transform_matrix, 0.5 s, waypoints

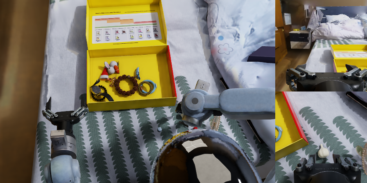R 426 -206 50, 31 -11 -94, -58 -81 -10, 44. L 545 205 179, 96 -14 -24, -15 -99 -1, 103. Camera -41 104 1223, 46 -12 -88, -25 -97 0
right matrix: 0.754 -0.580 0.309 0.426 -0.578 -0.809 -0.108 -0.206 0.312 -0.098 -0.945 0.050; gripper: 0.044
left matrix: 0.232 -0.151 0.961 0.545 -0.049 -0.988 -0.143 0.205 0.972 -0.014 -0.236 0.179; gripper: 0.103

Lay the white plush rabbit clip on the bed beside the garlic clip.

right matrix: 0.793 -0.518 0.319 0.455 -0.530 -0.846 -0.057 -0.160 0.300 -0.124 -0.946 0.115
